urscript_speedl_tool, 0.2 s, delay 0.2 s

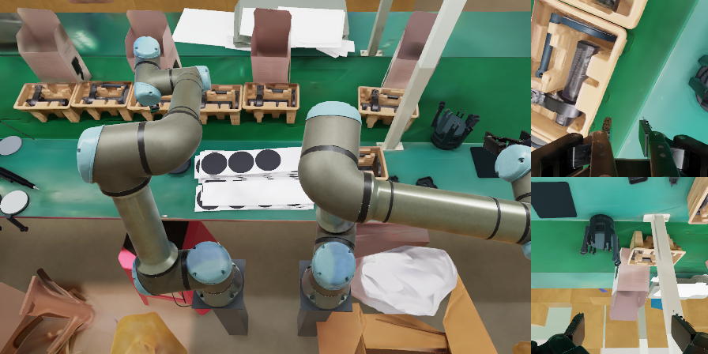R 609 793 603, 2 53 85, -100 1 1, 88. L -442 1041 942, -24 96 13, 34 20 -92, 31. Camera 1217, -2 86 52, 100 2 0

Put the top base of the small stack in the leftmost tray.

speedl(in_tool([0.000, 0.000, 0.000, 0.00, 0.00, 0.00]), a=5) # right
rq_move(0) # right
speedl(in_tool([0.098, 0.204, -0.069, -0.50, -0.71, -0.34]), a=5) # left
rq_move(164) # left
